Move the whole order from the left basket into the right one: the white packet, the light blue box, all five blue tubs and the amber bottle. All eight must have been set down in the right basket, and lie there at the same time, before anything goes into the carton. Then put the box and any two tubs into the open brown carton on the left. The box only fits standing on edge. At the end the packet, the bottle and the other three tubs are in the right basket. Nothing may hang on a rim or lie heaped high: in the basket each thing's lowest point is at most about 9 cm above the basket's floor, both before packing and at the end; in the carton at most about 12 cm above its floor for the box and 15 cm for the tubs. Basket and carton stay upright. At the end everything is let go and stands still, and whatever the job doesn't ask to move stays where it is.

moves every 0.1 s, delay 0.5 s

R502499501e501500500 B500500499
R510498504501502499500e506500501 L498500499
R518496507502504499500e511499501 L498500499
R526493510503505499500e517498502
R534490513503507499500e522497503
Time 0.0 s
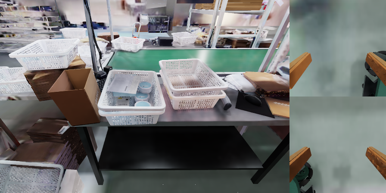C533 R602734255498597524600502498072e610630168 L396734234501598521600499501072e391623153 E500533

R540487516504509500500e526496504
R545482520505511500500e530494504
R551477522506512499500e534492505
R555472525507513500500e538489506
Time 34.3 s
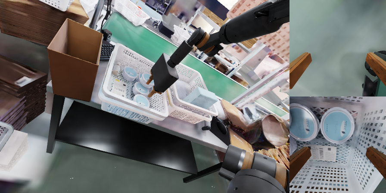C537 R557591369494600504511505401072e571470307 L431734167487598516576499566072e480623101 E451554

R489537498500496499500
R496533498
R501525500
R505521501
R509512502
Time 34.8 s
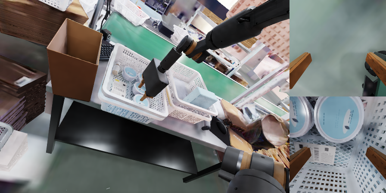C537 R551603369494600505519506402072e568474313 L431734167487598516576499566072e480623101 E451554

R512505501
R507502501
hold
R500500500500500500487
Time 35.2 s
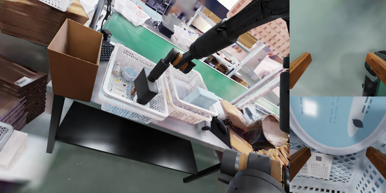C537 R549616369494600505521506402072e566481322 L431734167487598516576499566072e480623101 E451554

R500500500500500500487
R500499500500500500492
R500499500500500500492
R500500500500500500492
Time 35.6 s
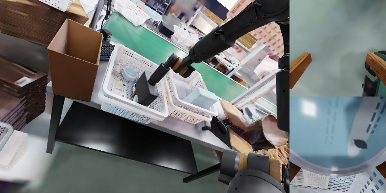C537 R552619369494600504521505402072e568482325 L431734167487598516576499566072e480623101 E451554

R501500500
R500499500
hold
hold
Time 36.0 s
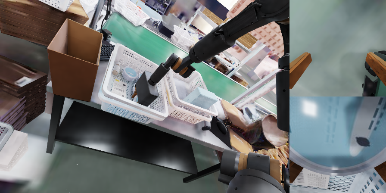C537 R552619369494600504521505402068e568482325 L431734167487598516576499566072e480623101 E451554

R497498500500499500514
R495497499500497500505
R502499501
R510501503
R507501501
R502500500
R500499500500500500487
R500499500500500500487
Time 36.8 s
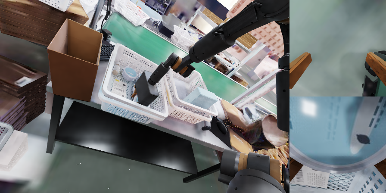C537 R552619369494600503523505403073e567482325 L431734167487598516576499566072e480623101 E451554

R500499500500500500489
R500499500500500500489
R500500500500500500489
hold
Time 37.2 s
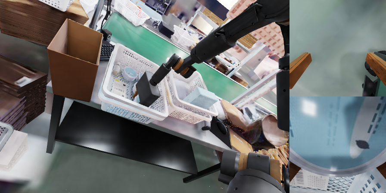C537 R554619369494600503524505403072e569482326 L431734167487598516576499566072e480623101 E451554

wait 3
R499482498
R497465495
R496450494
R495439493
R495435493
R495435493
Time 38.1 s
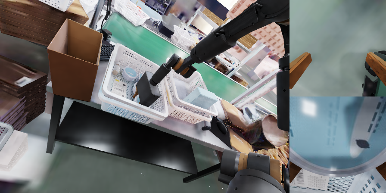C537 R554618369494600503523504403071e569481324 L431734167487598516576499566072e480623101 E451554

R497436494
R499436495
R518450510502501500490
R537463524502502500487
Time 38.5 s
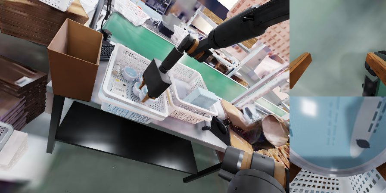C537 R552596365494600502523503403071e569472308 L431734167487598516576499566072e480623101 E451554

R548481531501504500489
R552495536501504499495
R553500537500503499500
R553500536500503499500
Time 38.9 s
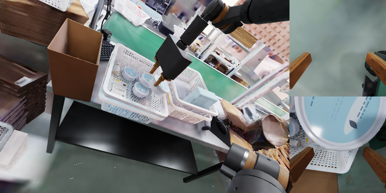C537 R553569363494600503524504403063e573466293 L431734167487598516575499566072e480623101 E451554

R554500536500504499500
R553501537500504499500
R553501537501503499500
R554500537501503499500
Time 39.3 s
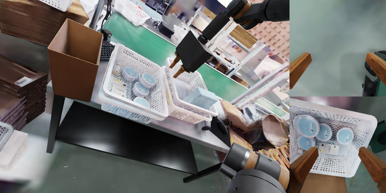C537 R573562377496600505520506402052e583465300 L431734167487598516576499566072e480623101 E451554

R554501535500504499500
R554501536500504499500
R553503536501503499500
R554504537501503499500
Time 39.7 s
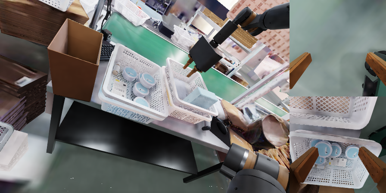C537 R596561393498600506515506401052e593469314 L431734167487598516576499566072e480623101 E451554

R546523531500503499500
R538541527500503499500
R522554516
R509562508
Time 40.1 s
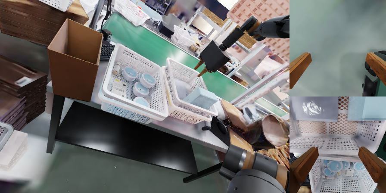C537 R619562409499600507510507401052e605477329 L431734167487598516576499566072e480623101 E451554

R502561503
R500559501
R501542501
R500527500
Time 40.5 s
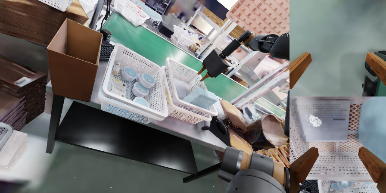C537 R638574422501600507506507400052e615491343 L431734167487598516576499566072e480623101 E451554

R500520501
R500518500
R500510500500500500521
R500502500500500500521
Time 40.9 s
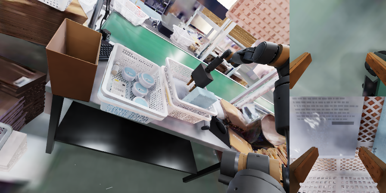C537 R639599424501600507506507400052e615500350 L431734167487598516575499566072e480623101 E451554

R500499500500500500512
hold
hold
hold
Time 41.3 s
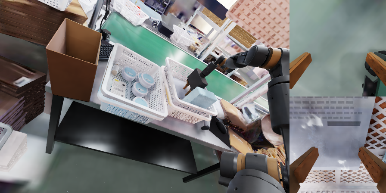C537 R639607425501600507506506400056e615504352 L431734167487598516575499566072e480623101 E451554

hold
hold
hold
hold
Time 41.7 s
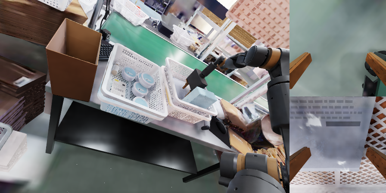C537 R639608424501600506506506400072e615504352 L431734167487598516575499566072e480623101 E451554

hold
R496490499
R491480498
R494461498
R498445497
R498438498
R497438497
R486445489501502501500
R474452481501506501500
R462473473500511501500
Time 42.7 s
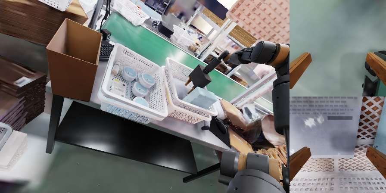C537 R637596423501600506506506400072e614498349 L431734167487598516575499566072e480623101 E451554

R451490468500513502500
R448499464499514502500
R449501465499513502500
R448502465499512502500
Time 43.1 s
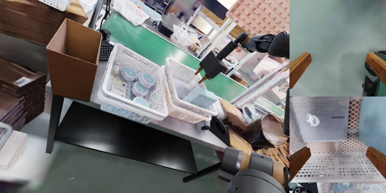C537 R632571419500600506502506400072e611488340 L431734167487598516576499566072e480623101 E451554

R449504464499513502500
R449504465499513502500
R449504465499514501500
R450504465499513501500
